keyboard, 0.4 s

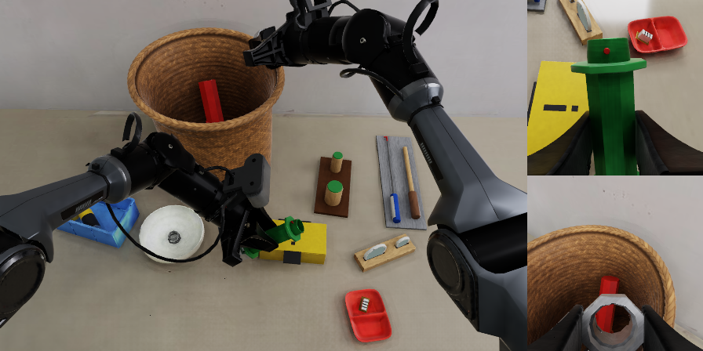R 5 400 579, -57 48 67, 79 11 60, 37. L 10 605 361, 71 70 -11, -4 -11 -99, 26. Camera 723, 0 78 63, 100 0 0

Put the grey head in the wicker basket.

R> a58 f42 s9 i1 q4 l5 x37 L> x26
